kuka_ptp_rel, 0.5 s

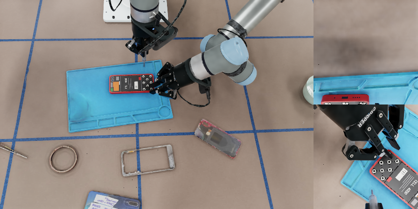R joints 21 -40 94 -100 104 36, 343 21 110, 0 0 -100, 63 -77 0, 15. L joints -32 -127 -62 -174 -121 -180, 441 50 30, -1 -72 -70, 100 0 0, 22. Camera 847 -4 805, -41 7 -91, 6 100 5

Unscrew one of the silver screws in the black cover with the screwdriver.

R: PTP_REL {A1 -0.15, A2 -0.12, A3 -0.78, A4 0.94, A5 -0.09, A6 0.11}
R: GRIP(0.0)
L: GRIP(22.1)
